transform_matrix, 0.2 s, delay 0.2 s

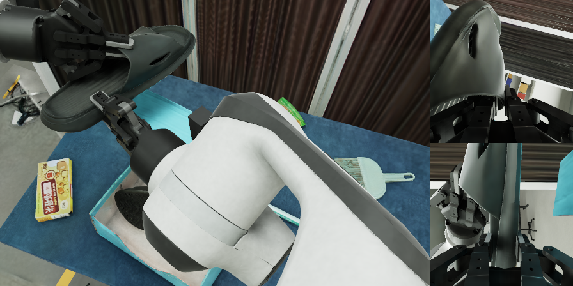R 356 286 401, 35 93 -8, -4 -7 -100, 25. L 436 302 448, 43 -88 -20, 32 -6 95, 8. Camera 109 -9 859, 48 23 -84, 43 -90 0
right matrix: 0.938 -0.036 0.345 0.356 -0.347 -0.074 0.935 0.286 -0.008 -0.997 -0.082 0.401; gripper: 0.025
left matrix: 0.843 0.321 0.433 0.436 0.473 -0.055 -0.880 0.302 -0.258 0.946 -0.198 0.448; gripper: 0.008

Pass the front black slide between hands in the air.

right matrix: 0.938 -0.036 0.346 0.356 -0.347 -0.072 0.935 0.284 -0.009 -0.997 -0.080 0.401; gripper: 0.000
left matrix: 0.842 0.326 0.430 0.436 0.470 -0.052 -0.881 0.300 -0.265 0.944 -0.197 0.449; gripper: 0.026
